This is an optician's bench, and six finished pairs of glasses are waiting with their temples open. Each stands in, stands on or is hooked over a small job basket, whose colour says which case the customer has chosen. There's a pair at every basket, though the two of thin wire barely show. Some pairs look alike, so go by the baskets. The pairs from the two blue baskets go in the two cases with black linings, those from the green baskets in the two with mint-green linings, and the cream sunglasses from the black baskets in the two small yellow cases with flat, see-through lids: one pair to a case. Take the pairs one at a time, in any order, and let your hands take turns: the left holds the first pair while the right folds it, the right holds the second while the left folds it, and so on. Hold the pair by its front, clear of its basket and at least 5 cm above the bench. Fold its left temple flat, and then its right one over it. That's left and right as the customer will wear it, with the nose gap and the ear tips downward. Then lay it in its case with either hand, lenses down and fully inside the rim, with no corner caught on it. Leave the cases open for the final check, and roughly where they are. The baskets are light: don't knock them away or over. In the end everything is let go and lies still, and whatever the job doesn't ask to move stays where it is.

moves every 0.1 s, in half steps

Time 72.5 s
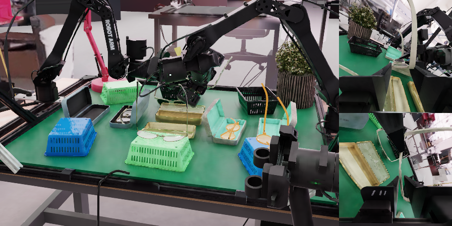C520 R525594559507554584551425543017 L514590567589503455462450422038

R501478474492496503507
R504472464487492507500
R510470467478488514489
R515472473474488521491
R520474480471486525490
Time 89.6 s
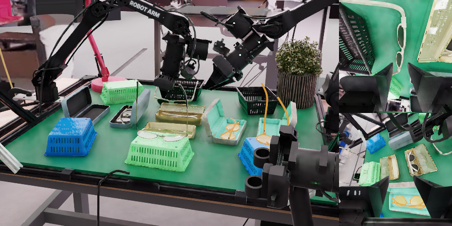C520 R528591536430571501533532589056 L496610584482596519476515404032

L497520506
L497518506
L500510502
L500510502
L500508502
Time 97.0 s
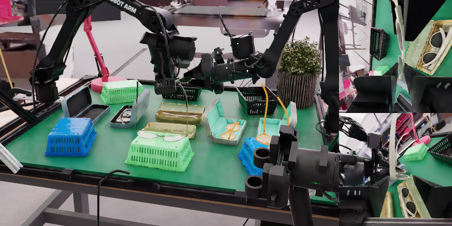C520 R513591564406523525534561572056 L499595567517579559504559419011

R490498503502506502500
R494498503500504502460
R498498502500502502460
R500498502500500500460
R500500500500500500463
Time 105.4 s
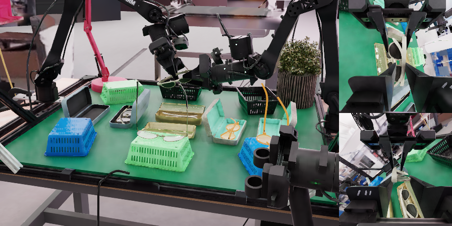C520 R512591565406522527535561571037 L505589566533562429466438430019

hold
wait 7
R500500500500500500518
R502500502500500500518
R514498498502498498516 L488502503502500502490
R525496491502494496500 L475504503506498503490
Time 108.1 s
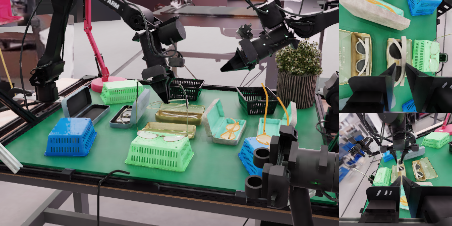C520 R536576531413550496517536592002 L499599530528588462480467408019

R510492479507488487496 L507514477513498505490
R510492479510482481500 L508516483517498508490
R508494485505486487500 L505510487512500503490
R505498488506486485500 L503508490512500503490
R505498488508484481500 L503512494517500506490
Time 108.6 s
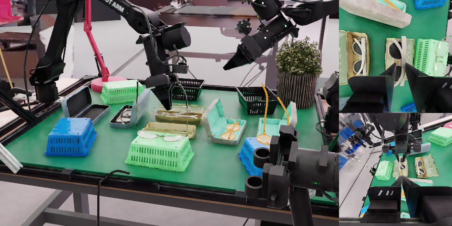C520 R538574527421561490510529595000 L500602526523594473482477404019

R507494487510480479500 L503514494521500508490
R508496485510480479500 L502514496519500508490
R505496490507488487500 L502508498512500505490
R505498492505490488500 L500508498510502505490
R505500494505490487500 L502506498510502505490
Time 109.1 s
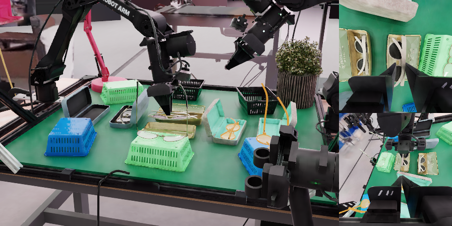C520 R540572524432572484501522598000 L500605526517598486482489402019

R505498492506488485500 L502506498512502505490
R505500492505492488500 L500506498510500503490
R505500494505492488500 L500506498508500503490
R505498492505490487500 L502508498506500505490
R502500496503492490500 L502504498
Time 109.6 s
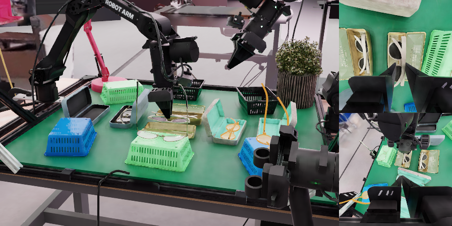C520 R541572523441579482495518598000 L500607526513599494482496402019

hold
hold
hold
hold
L502506498498502496490
L504514496499504494490
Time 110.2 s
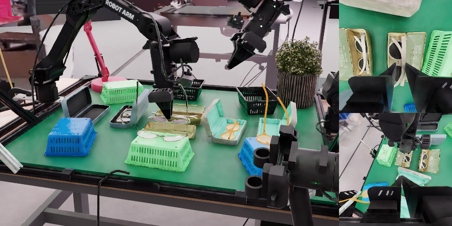C520 R541572523442580482494518598000 L500608526514599493481496402019

L502520498
L502518500
L502518500
L502512500
L498510500
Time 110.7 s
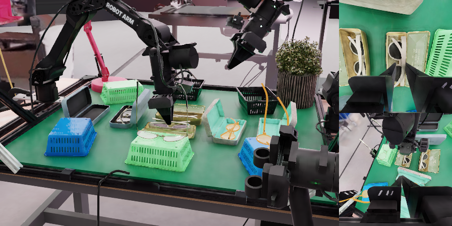C520 R541572523442580482494518598000 L500612526515599493480496402019

L500508500
L500510500
L502510500
L500510500
L500506500
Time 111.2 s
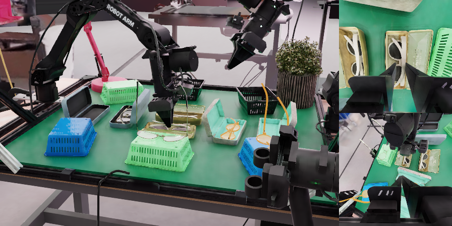C520 R541572523442580482494518598000 L500614526515599493480496402019

L500506498
L500506500500502500514
L500502500500500500509
L500500500500500500507
hold
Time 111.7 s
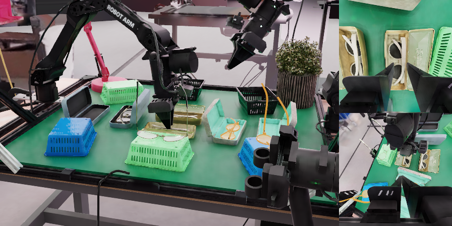C520 R541572523442580482494518598000 L500615526515599493480496402028

hold
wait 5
L500486500498500496500
L500472500495502493500
L487442495490504485508
L473422491486506478508
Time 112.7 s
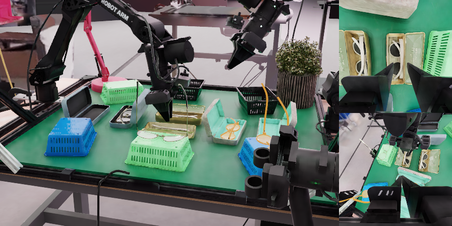C520 R541572523442580482494518598000 L499607526522597488478493403032

L454436479488506479523
L444458474490506481518
L439470473490504483511
L439474469490504483510
L442482464492502483509
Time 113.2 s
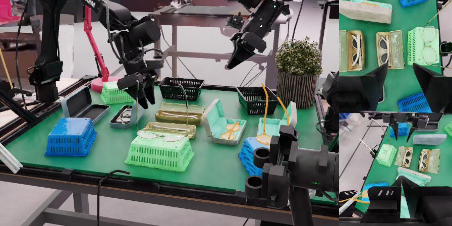C520 R541572523442580482494518598000 L487597519536591479472488405055

L442486462494502483506
L449494452492502481500
L454500445492502479500
L467502454494502483500
L477506453494502481500
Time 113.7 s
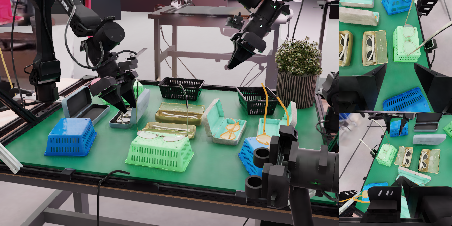C520 R541572523442580482494518598000 L474595507551581472468488406061

L485510452494500479500
L488512462496500483500
L497512472496500483500
L501514472496498479500
L502510480498498484500
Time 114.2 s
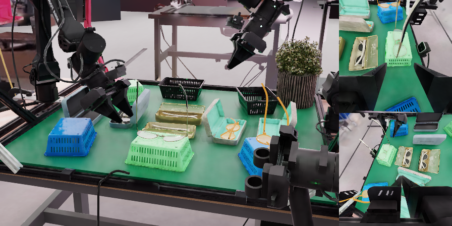C520 R541572523442580482494518598000 L473598498564571469466490407061

L503506488498498484500
L509508491496498477500
L511512491497498474500
L513510493499496476500
L510506497500496484500
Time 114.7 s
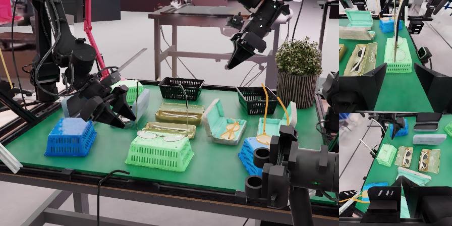C520 R541572523442580482494518598000 L475600496576557469466494406061

L506504499500498486500
L508506499500498486500
L508508499502496484500
L506506499501496488500
L506504499501496488500
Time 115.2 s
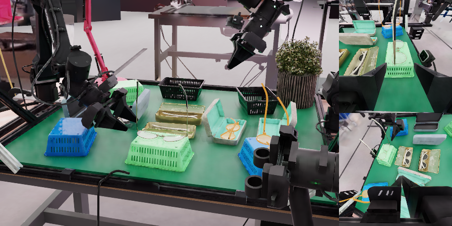C520 R541572523442580482494518598000 L477601495583547471468498405061

L508504499500496486500
L506506501501496490500
hold
hold
hold
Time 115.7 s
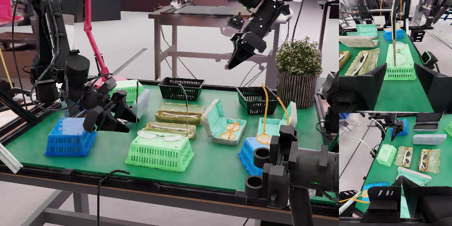C520 R541572523442580482494518598000 L478601495586543472469501405061

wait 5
L506504499
L514504498
L519508494
L523508490498502498500
L521508492
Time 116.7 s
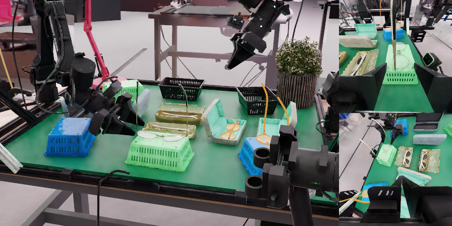C520 R541572523442580482494518598000 L482603494586542472469500405061

L517508492
L513508493
L513508495
L506506497
L506506497
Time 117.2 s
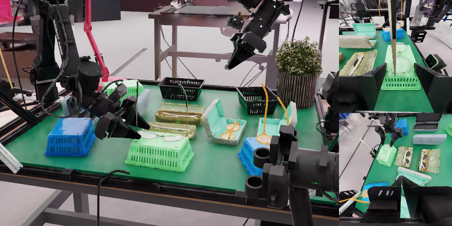C520 R541572523442580482494518598000 L485605493586542472469500405061

L506504497
L508504497
L508506499
L508506499
L506504497
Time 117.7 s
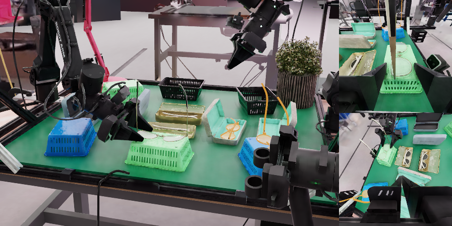C520 R541572523442580482494518598000 L487606492586542472469500405061

L502502498500500500460
L500502500500500500460
L500502500500500500460
L500504500500500500460
L498502500500500500460
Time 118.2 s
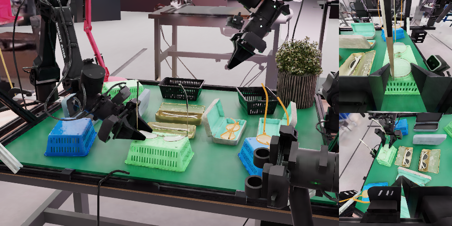C520 R541572523442580482494518598000 L487606492587541472469499405044

L498500500500500500460
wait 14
R494494495 L502488502
R489486491 L500474500
R478472482502500496500 L520454502498494502490
R468460476505502494500 L540440506494486503490
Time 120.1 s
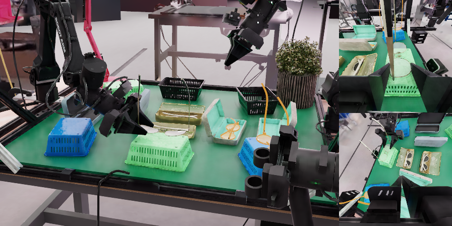C520 R537568520444581482494517598000 L489601492587543474472499404044

R465456472505500494500 L561452511492482503490
R465460470503498494500 L569472511491484505490
R478476480 L549486509496490504490
R480484484503500494500 L542490506496488504490
R480486484503498492500 L544490505494486503490
